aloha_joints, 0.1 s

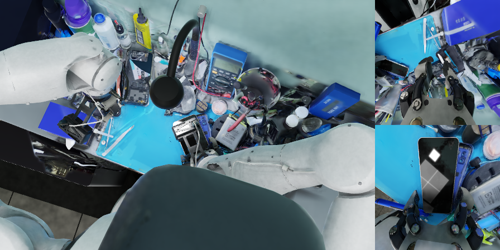R joints 19 -92 -54 -115 61 37 -17, 279 18 21, 32 29 -90, 65 -76 -1, 90. L joints -10 -30 21 -113 174 -29 78, 303 281 134, -19 8 -98, 35 94 1, 22. Camera 174 16 1004, 17 5 -98, 29 -96 0
[-0.178, -0.515, 0.362, -1.965, 3.040, -0.513, 1.362, 0.18, 0.325, -1.603, -0.948, -2.010, 1.063, 0.643, -0.297, 0.75]

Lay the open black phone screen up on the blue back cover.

[-0.178, -0.515, 0.362, -1.965, 3.040, -0.513, 1.362, 0.18, 0.322, -1.604, -0.952, -2.008, 1.066, 0.647, -0.296, 0.81]
